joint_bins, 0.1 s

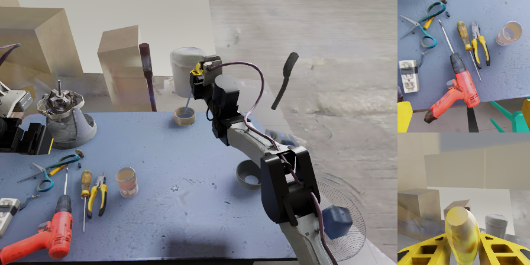R joints 26 151 134 29 0 0, 665 9 286, 88 43 20, 44 -90 0, 23. L joints 13 77 97 -83 7 11, 275 351 308, 45 -2 -89, 0 -100 2, 94. Camera -118 -51 709, 76 6 -65, 8 -100 0

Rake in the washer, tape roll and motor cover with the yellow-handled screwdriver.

128 122 116 128 128 128 0 128 128 128 128 128 128 255
